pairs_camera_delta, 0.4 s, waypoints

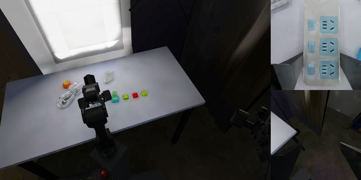R 475 133 651, 44 -7 90, 82 43 -36, 86. L -241 78 1021, -14 31 94, 92 -30 24, 65. Camera 864, 0 -63 -78

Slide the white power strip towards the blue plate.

R: position x=+0 y=+0 z=+0 rotation rx=+0.1 ry=-0.1 rz=-0.1 | L: position x=+0 y=+2 z=+0 rotation rx=-0.1 ry=-0.1 rz=-0.3 grip=+18
